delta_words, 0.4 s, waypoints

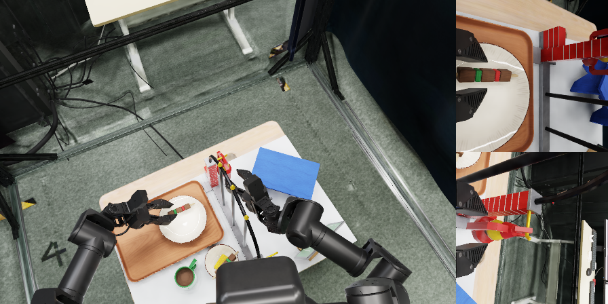R -4 1190 482, -49 51 71, 82 0 57, 40. L -236 1304 395, 64 71 29, 41 0 -91, 37. Camera 1359, -2 90 44, 100 2 0

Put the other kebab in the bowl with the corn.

R right 0 open 1 L right 12 down 12 away 6 tipaway 0 close 5
